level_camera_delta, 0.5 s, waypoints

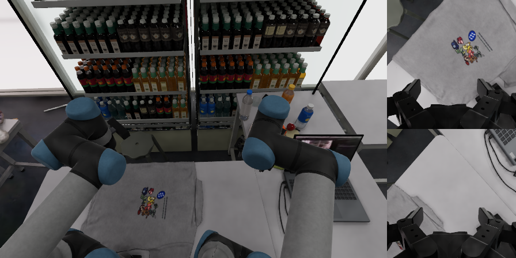R 199 661 384, -2 100 1, 73 2 -68, 85. L -311 664 390, -1 100 1, 74 1 -68, 85. Camera 987, -2 77 64, 100 2 0

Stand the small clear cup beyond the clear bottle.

R541471578510491498500
